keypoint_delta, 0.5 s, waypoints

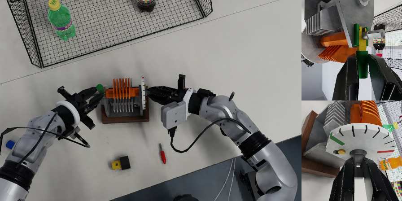R 2 804 286, -89 31 34, -3 -78 63, 10. L -122 778 276, 56 49 67, -76 -1 65, 14. Camera 917, 0 95 31, 100 0 0

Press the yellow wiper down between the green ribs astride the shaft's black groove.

R500500500500492506501508494 L500502500490502507510501490
